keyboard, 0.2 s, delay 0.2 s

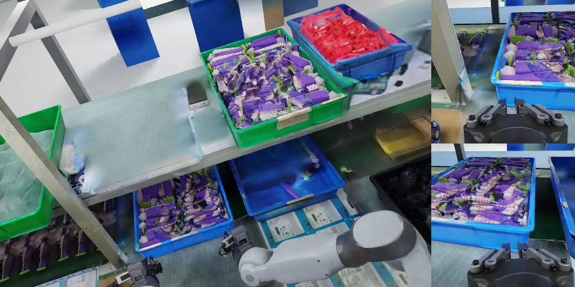R -182 1022 669, -35 54 77, 91 0 41, 13. L -463 1024 603, -28 54 79, 94 1 33, 14. Camera 1096, -15 66 73, 98 22 0

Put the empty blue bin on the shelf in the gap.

R> d30 r31 w5 L> d29 r31 w4
